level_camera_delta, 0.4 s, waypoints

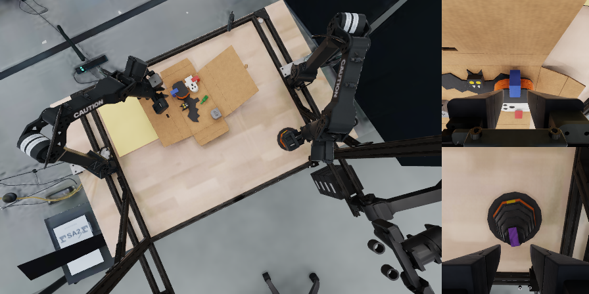R 308 749 114, 0 100 1, 89 -1 45, 32. L -249 797 306, 43 87 25, -50 0 86, 30. Camera 871, -1 100 9, 100 1 0

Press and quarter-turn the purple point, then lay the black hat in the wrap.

R499520500500499500498 L500500500500500500501
